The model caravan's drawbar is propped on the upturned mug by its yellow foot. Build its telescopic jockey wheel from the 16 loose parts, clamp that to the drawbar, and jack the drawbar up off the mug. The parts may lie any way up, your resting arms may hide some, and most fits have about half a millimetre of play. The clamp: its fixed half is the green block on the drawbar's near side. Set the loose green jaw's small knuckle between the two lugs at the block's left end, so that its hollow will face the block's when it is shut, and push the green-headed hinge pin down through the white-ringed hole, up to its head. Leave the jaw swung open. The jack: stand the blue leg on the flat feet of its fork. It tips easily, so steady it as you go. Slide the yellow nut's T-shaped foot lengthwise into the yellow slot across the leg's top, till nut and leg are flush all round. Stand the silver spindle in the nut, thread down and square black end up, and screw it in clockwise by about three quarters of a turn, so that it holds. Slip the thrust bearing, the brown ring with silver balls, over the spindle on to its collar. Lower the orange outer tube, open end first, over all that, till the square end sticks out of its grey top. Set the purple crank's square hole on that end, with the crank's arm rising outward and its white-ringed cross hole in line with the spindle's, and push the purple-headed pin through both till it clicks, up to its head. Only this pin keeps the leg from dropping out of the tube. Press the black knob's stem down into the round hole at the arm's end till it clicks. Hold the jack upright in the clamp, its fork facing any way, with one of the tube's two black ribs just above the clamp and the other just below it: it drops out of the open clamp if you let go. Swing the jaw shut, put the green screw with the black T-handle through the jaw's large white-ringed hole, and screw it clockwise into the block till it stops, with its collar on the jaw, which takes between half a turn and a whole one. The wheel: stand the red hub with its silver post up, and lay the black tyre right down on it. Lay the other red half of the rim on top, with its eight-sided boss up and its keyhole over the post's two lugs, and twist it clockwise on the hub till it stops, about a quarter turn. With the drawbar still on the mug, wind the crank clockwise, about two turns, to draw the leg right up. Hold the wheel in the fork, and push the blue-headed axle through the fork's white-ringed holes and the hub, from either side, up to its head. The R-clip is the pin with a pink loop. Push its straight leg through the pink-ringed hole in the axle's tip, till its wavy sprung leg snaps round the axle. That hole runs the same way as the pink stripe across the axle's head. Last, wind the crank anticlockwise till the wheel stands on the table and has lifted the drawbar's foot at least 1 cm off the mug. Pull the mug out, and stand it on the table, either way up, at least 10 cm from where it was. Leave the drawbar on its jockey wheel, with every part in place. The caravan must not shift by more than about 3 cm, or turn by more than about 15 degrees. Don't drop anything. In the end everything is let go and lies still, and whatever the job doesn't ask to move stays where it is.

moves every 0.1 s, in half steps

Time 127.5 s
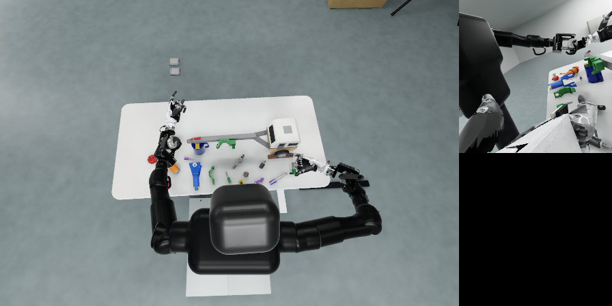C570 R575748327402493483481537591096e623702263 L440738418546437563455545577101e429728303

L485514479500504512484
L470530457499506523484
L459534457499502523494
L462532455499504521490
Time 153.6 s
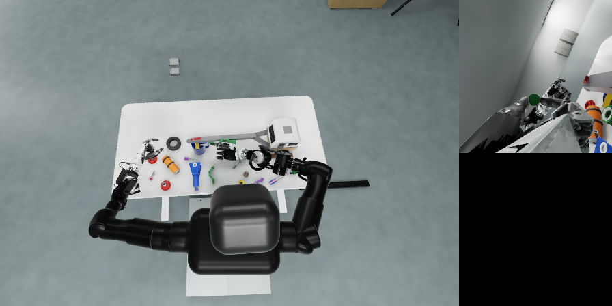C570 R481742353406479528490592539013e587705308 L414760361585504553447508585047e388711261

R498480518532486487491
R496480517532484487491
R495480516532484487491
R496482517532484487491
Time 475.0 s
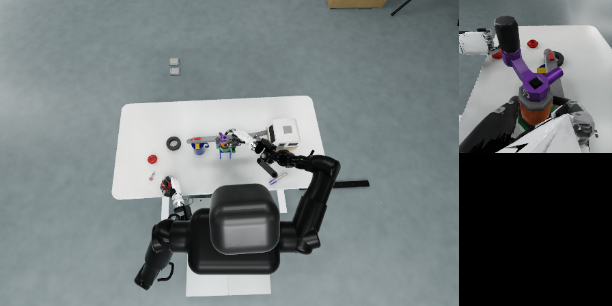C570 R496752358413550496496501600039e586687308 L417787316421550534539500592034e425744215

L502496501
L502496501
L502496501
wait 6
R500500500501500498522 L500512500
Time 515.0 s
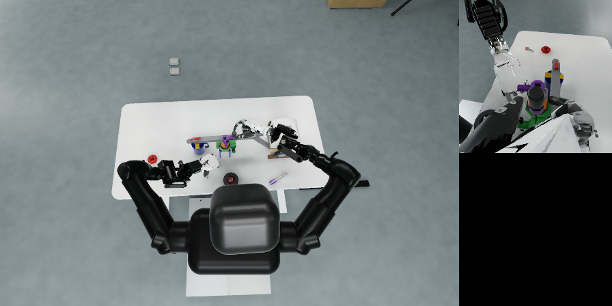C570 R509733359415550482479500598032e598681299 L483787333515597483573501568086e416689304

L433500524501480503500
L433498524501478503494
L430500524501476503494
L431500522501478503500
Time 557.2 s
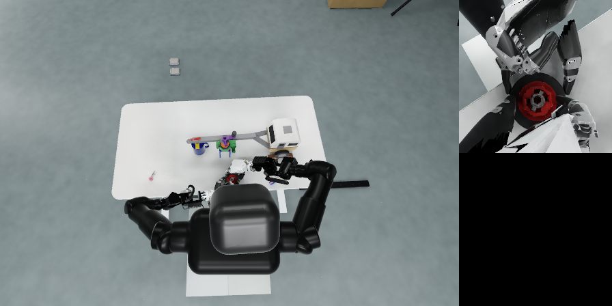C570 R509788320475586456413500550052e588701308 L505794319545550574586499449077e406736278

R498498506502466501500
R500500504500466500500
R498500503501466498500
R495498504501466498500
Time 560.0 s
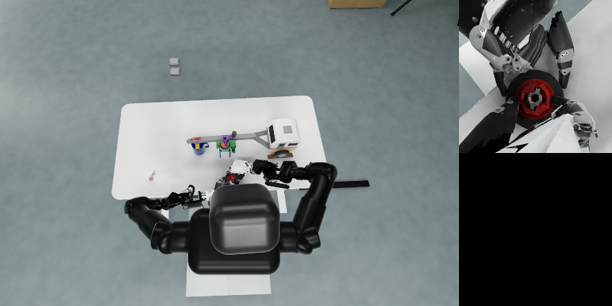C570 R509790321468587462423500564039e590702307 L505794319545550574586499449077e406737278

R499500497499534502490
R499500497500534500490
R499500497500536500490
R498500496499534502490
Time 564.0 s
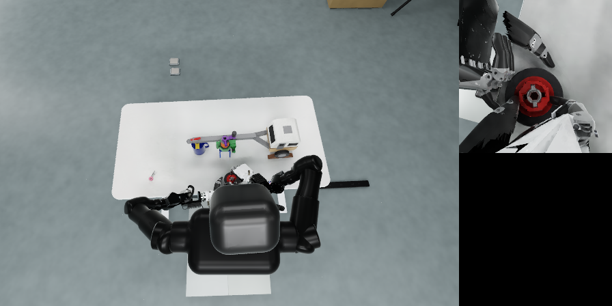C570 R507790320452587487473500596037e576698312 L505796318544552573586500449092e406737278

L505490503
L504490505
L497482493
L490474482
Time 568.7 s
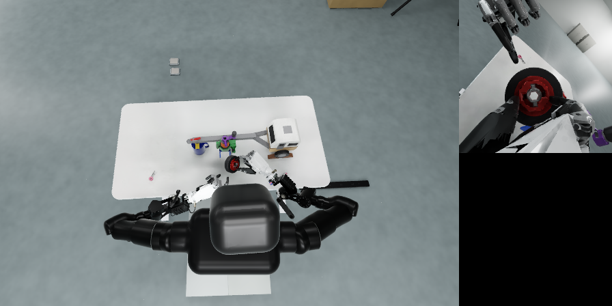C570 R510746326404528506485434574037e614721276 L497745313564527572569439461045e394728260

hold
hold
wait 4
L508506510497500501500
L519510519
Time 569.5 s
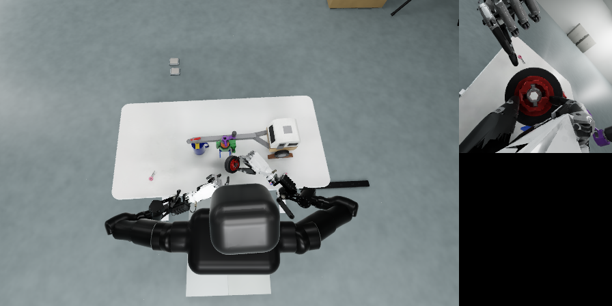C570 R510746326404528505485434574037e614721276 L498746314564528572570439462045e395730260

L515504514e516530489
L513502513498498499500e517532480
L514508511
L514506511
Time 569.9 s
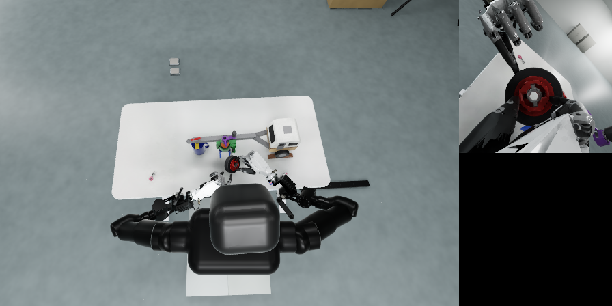C570 R510746326404528505485434574037e614721276 L500747317563529572570438463045e398735258

L510504511
L510504511e515522488
L510504511e517526485
L509504508
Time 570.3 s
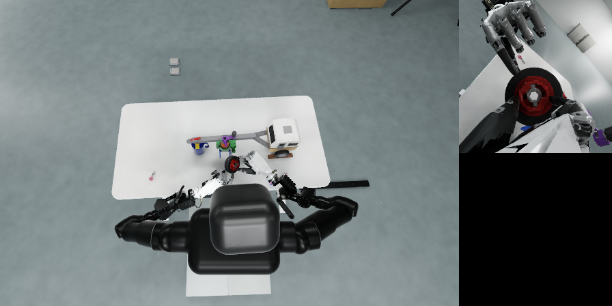C570 R510746326404528505485434574037e614721276 L502747319563529572570438463045e400739258

L511506509
L506502506498500499460
L503500502498500499460
L501500498500500500481
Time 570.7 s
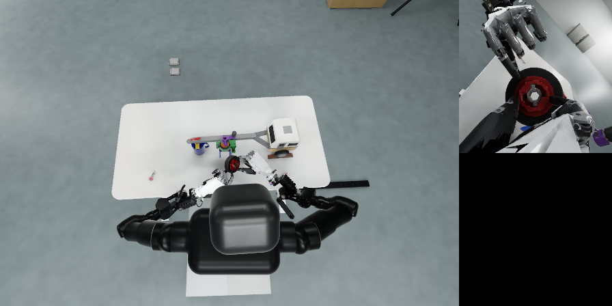C570 R510746326404528505485434574037e614721276 L503748321563529572569438464024e402740258

L501500498500500500481
L501500498500500500481
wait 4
R500500500500500500522
R500500500500500500522
R500500500500500500519
R500500500500500500506
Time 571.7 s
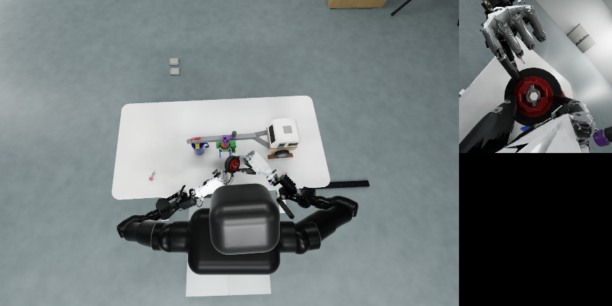C570 R510746326404528505485434574049e614721276 L503748320563529572570438464024e402740258

hold
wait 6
R517494499
R533490500
R540490504497502501500
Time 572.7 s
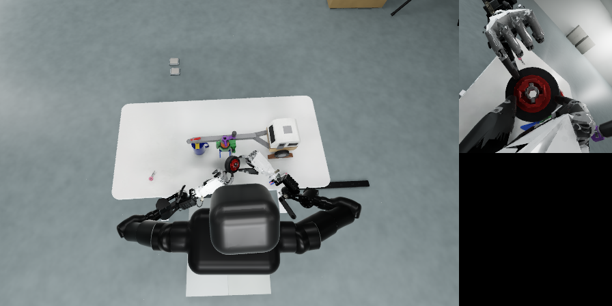C570 R514744326404527505486435574050e615719274 L503748320563529572569438464024e402740258

R537490505493502503500e517498459
R527490506487502513500e509518456
R521508501473504521500
R515502507472506525500
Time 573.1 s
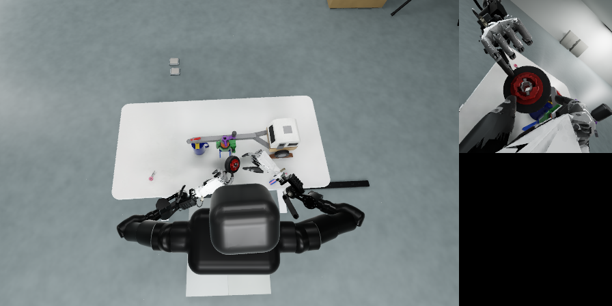C570 R518741327402519504492441580050e617720268 L503748320563529572569438464024e402740258

R511496509474504526500
R511496509476504527500e490538467
R511496509476504527500e488542464
R512508503470504528496
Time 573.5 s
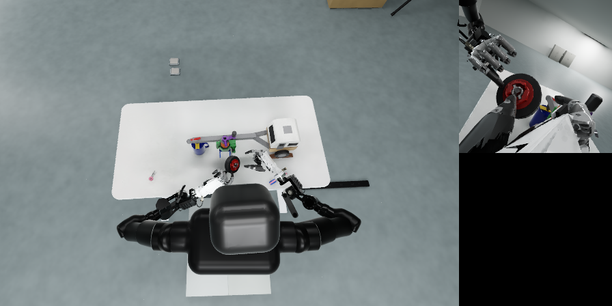C570 R521739329400497506507458591050e615727263 L503748320563529572569438464024e402740258

R513502506473504528500
R513498509475504529500
R515498510476504530500e487530473
R515500510477504528500e484532469
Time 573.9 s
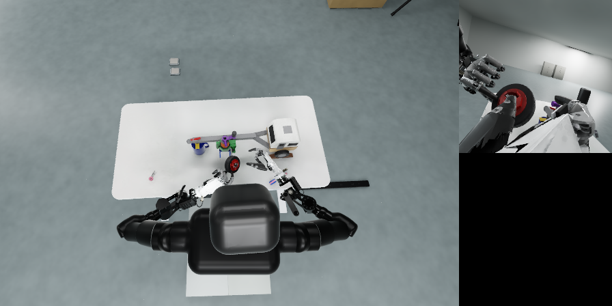C570 R524737331403478511516477596050e614731259 L503748320563529572569438464024e402740258

R515506507475504529500
R516502508476504530500
R516500508477504528500
R516502508477504528500
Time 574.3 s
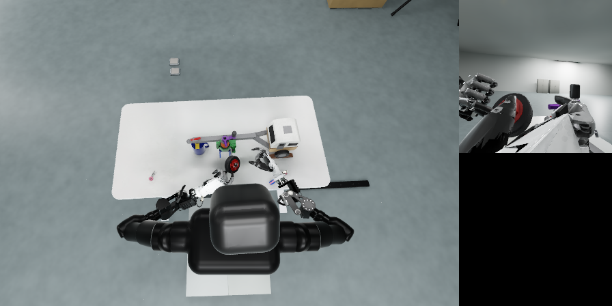C570 R527736333410460519522498598050e611735254 L503748320563529572569438464024e402740258

R516502508478504531500e482526469
R519502507478504531500e477528466
R517510506475504532500
R517508506478504531500
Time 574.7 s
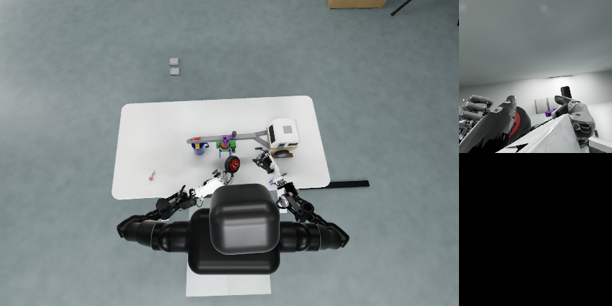C570 R531736335422445529523518596050e608740249 L503748320563529572569438464024e402740258

R519506507480502532500
R520506506480502532500
R520508506481504530500e475520465
R521508504481504530500e472522463
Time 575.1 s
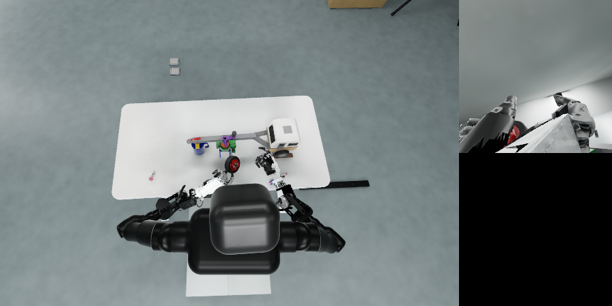C570 R535736337436433539518536592050e604743245 L503748320563529572569438464024e402740258

R519512503478504534500
R519512503481504533495
R519510503481504533495
R521512504481504533500
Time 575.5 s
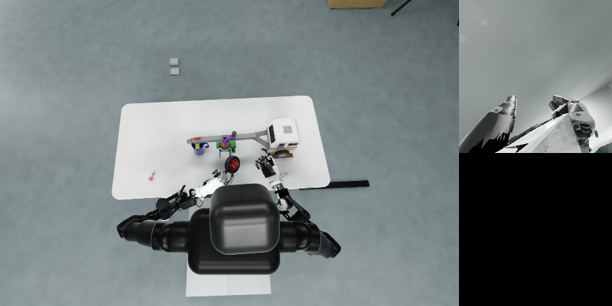C570 R540738338455426551510552585046e600745240 L503748320563529572569438464024e402740258

R521512501484504533500
R521514501484504533500e473514471
R521516501483506534500e472512470
R520518498483506534500
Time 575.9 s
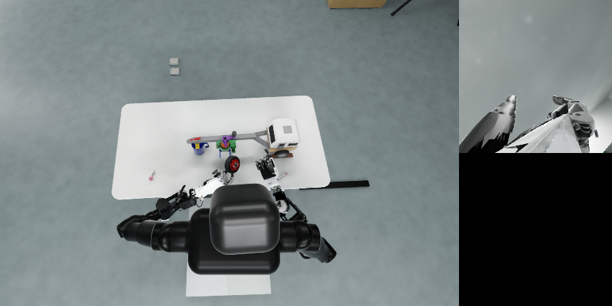C570 R544740339473424560501562579046e596747236 L503748320563529572569438464024e402740258

R520516498484506533500
R520516498486506534500
R520518498485506535500
R519518500486506534495
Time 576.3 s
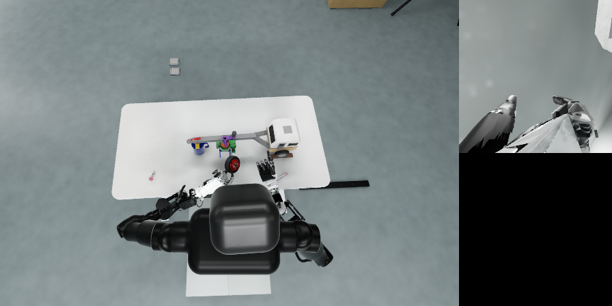C570 R549744339497429570486570570045e592749232 L503748320563529572569438464024e402740258

R518518497486506534495
R518518497487506535500
R517518496487508535500
R515518498488508530500
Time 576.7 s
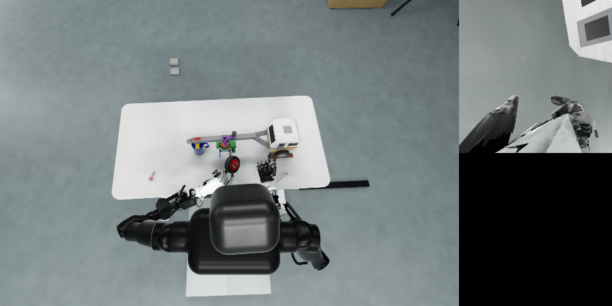C570 R554747339517438576472571565041e589750229 L503748320563529572569438464024e402740258

R514516497491506525500
R511512498493504522500
R506506499495502511500
R504504498496502510500
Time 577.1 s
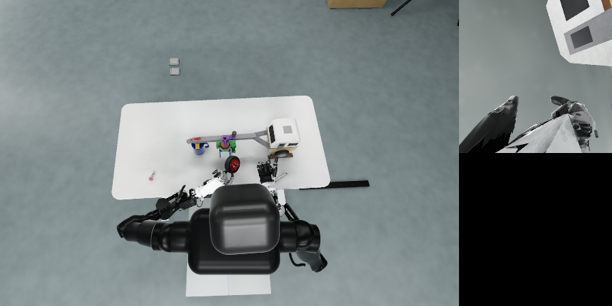C570 R556750338527444578465570562041e587750228 L503748320563529572569438464024e402740258

R506508499496504514500
R507510497495504516500e506500506
R507508497495504516500e510498506
R507504500496502510500
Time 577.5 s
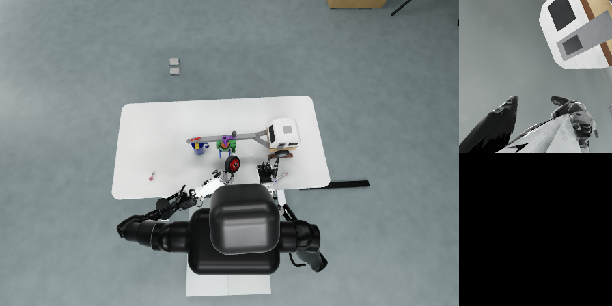C570 R557752338535451580459568560041e587750228 L503748320563529572569438464024e402740258

hold
hold
hold
hold
R506508499496504514500
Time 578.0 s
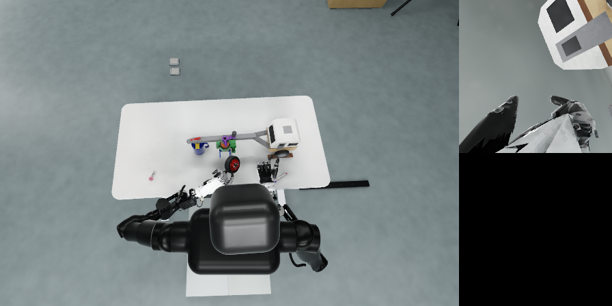C570 R558752338537453580457568560041e587750228 L503748320563529572569438464024e402740258

R514520497491508530500
R515522495490510534500
R513522494488512533500
R512524493487512535495e494502501
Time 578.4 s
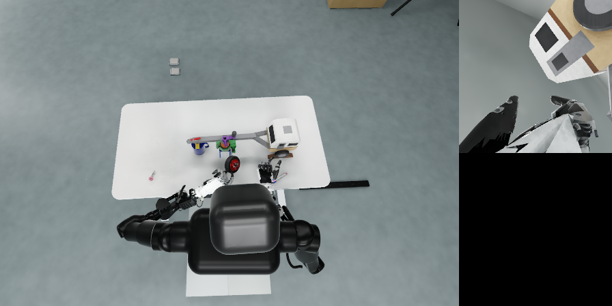C570 R561757337552470580446561558040e584751226 L503748320563529572569438464024e402740258

R512524493487512535495e501502503
R512520496490510531500
R512522496491510532500
R510524492490512534500
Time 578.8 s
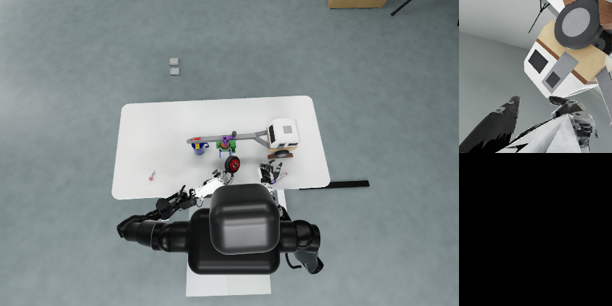C570 R563762336562489578438553558037e583751226 L503748320563529572569438464024e402740258

R508524491490514534500
R508524491490514534500e501502506
R506526490488514533500e510502511
R507520493490512531500
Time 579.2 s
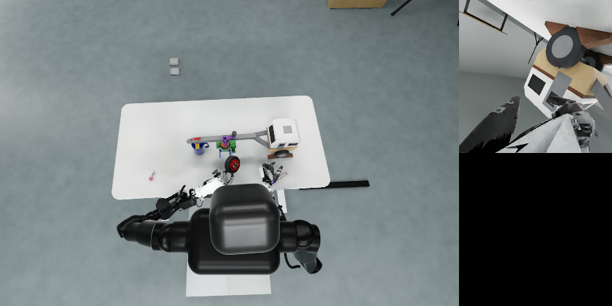C570 R565769334570514570431540561037e581752226 L503748320563529572569438464024e402740258

R504520490491512532500
R503522488491514532500
R501524487488514533500e503502507
R501522487488514533500e511502512
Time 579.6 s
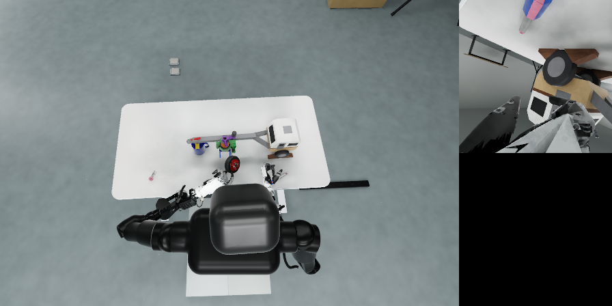C570 R566774331570537561429527565037e580752226 L503748320563529572569438464024e402740258

R502518489491514530500
R501520487490514531500
R498522485488514533500e506500506
R496520483488516533500e514500511
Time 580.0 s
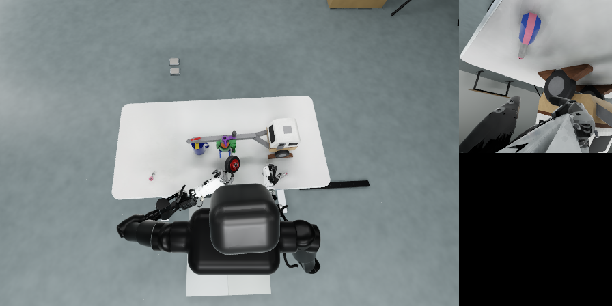C570 R565779328564558550431516571037e580752226 L503748320563529572569438464024e402740258

R500516486491516530500
R498514485491516530500
R495516482487514532500e508498505
R494516480487514532500e518498509
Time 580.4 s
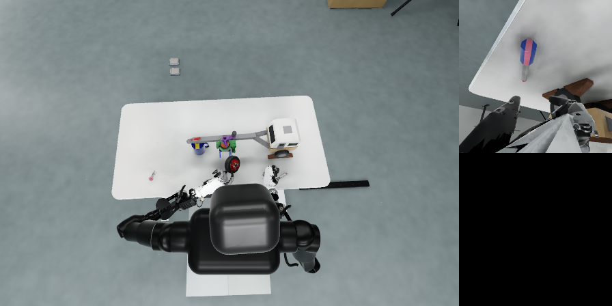C570 R564783324553576537437507577036e580752227 L503748320563529572569438464024e402740258

R499508483489516529500
R497508479489516529500
R493508477489514529500e506496494
R495506482493510519500e516494501
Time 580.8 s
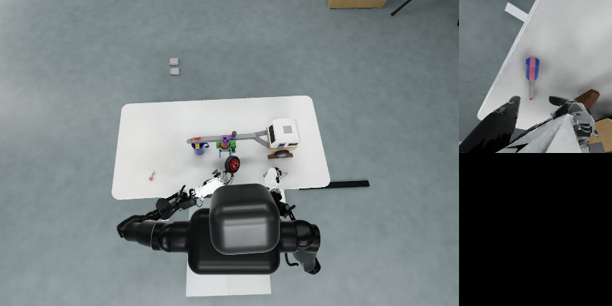C570 R563785319540588526444501583036e581752226 L503748320563529572569438464024e402740258

R503504492497504508500
R500510496498502506500
R500512496497504505500
R499514494497504505500
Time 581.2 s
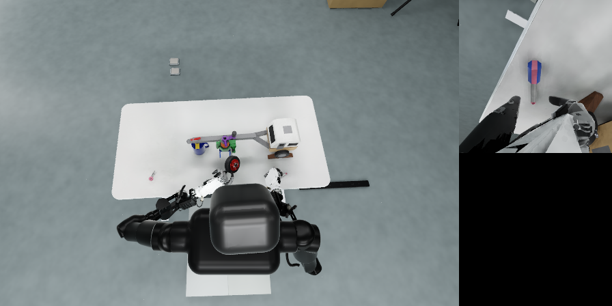C570 R563786319537590524446500584036e581751226 L503748320563529572569438464024e402740258

R499514494498504506500
R500516493497502505500
R499510494
R499504497
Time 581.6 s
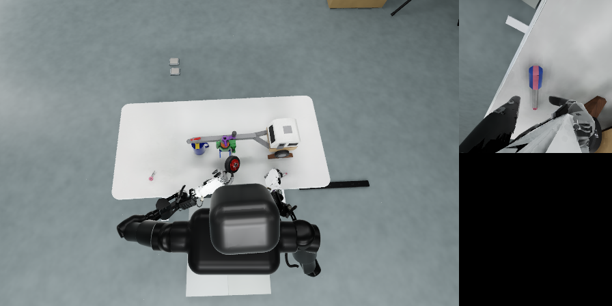C570 R563788318534591522447499585036e580751224 L503748320563529572569438464024e402740258

hold
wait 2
R500516500
R500528500
R501524498
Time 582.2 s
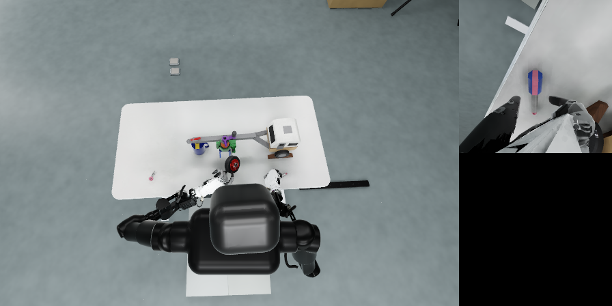C570 R563791318534591522447499585036e580751224 L503748320563529572569438464024e402740258

R499520497
R501518498
R501518498
R501516498499502502500
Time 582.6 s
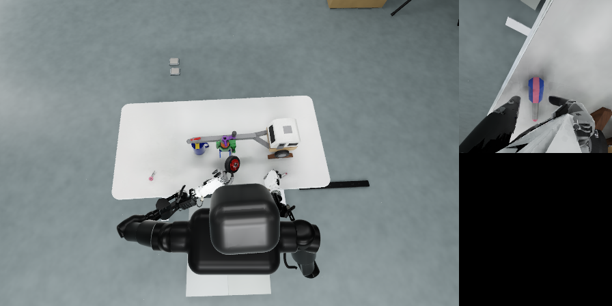C570 R563794318534591522447500585036e579751223 L503748320563529572569438464024e402740258

R500512500
R500512500
R500512500
R500512500
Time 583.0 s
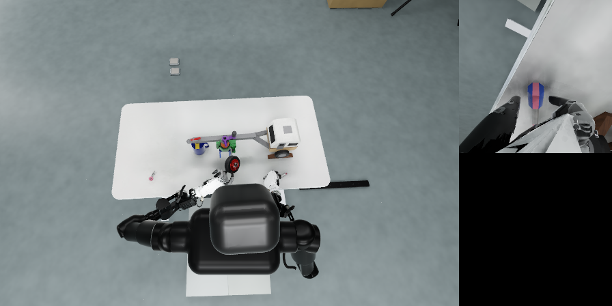C570 R563797318534592522447499585036e578751223 L503748320563529572569438464024e402740258

R500508500500500500487
R500504500500500500487
R501502498500500500495
hold
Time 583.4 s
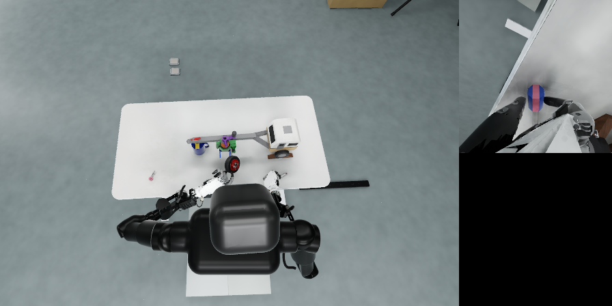C570 R563798318534592522447499585023e578751223 L503748320563529572569438464024e402740258

hold
hold
R500500500500500500493
R500500500500500500493
hold
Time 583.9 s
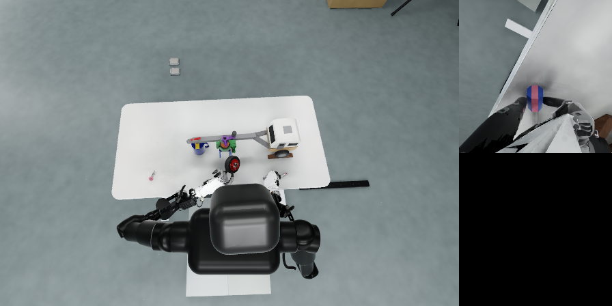C570 R563798318534592522447499585020e578751222 L503748320563529572569438464024e402740258

hold
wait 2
R500500500500500500485
R500500500500500500485
R500500500500500500485
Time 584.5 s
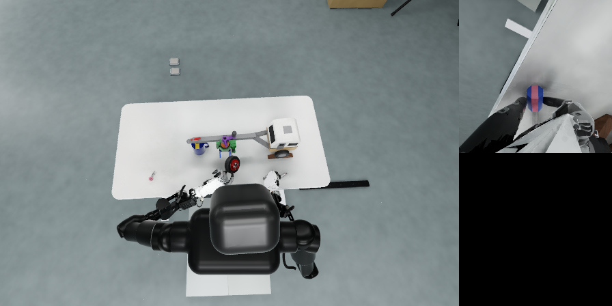C570 R563798318534592522447499585020e578751222 L503748320563529572569438464024e402740258

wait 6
R500482500 L500518504497494508490
R500464500 L500536507493490515490
R501454503506496499490 L501540506490488515490
R501454503507492500490 L500540507490488515490
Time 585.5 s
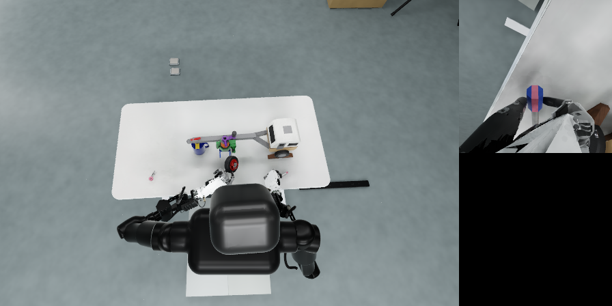C570 R563791318533591523446498584019e580750222 L503755322554538575578444472024e402741257

R503456499513480499490 L500538507490488515490e513518475
R504458498519472496490 L500538507489488517490e517520473
R507464493520470494490 L500536507490488515490
R505466492520468494490e519456455 L499532509490488515490
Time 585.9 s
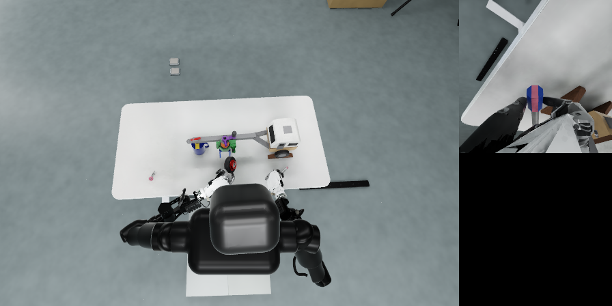C570 R564782319529586543431488571019e587743216 L502764325541550576587453484024e405744253

R503466492519468493490e510460459 L498532511490488515490
R498470489518470495490 L497532508489490514490e521520482
R497468493518470495490 L497530508488490516490e525522480
R499472494519468493490 L496528510487488513490
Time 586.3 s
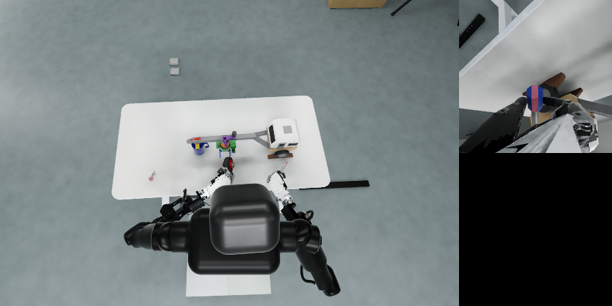C570 R564775319520577561417481552019e591736211 L501771327528561574593463495024e408747251

R497474498520468491490e520476491 L498526511489490514490
R497476498518468490490e515482498 L497528512488490516490
R492478502517470492490 L500524512489490514490e534526491
R490476505518470490490 L500524512489490514490e539528487
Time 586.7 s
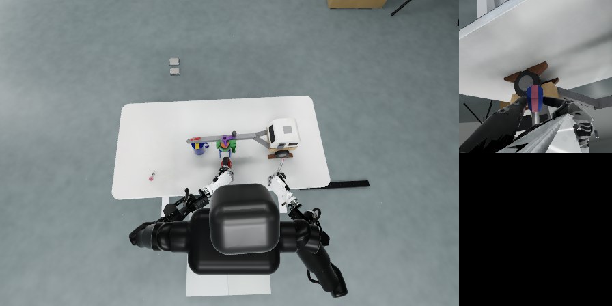C570 R563769320509567574406480529019e596731211 L500778330515570570597475505024e413750251

R485478509521470490490 L498524511487490513490
R482478513521468490490 L501524510487490513490
R481480514519470489490e556480545 L501520513489490514490
R479480518520470487490e561476553 L505522510487492513490e541522510
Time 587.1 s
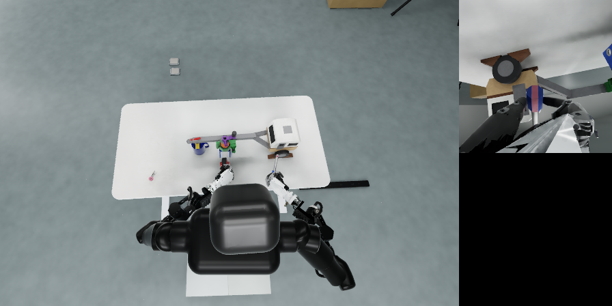C570 R559765322496555584401484505019e603730218 L499784331502577563598486514024e418754253

R478484519520468484490 L507522512487492513490e542520515
R473486521520468487490 L509522513487490513490
R471486524520470487490e536496563 L509510508495496508490
R468488527521470485490e539490570 L507498504
